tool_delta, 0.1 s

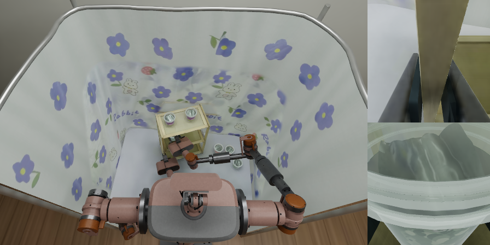R -58 1282 667, -44 34 83, 88 0 47, 56. L -124 1415 581, -26 47 84, 96 0 29, 10. Camera 1549, 1 86 52, 100 -1 0

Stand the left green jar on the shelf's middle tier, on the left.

R491496515500501500494 L500500500500500500493
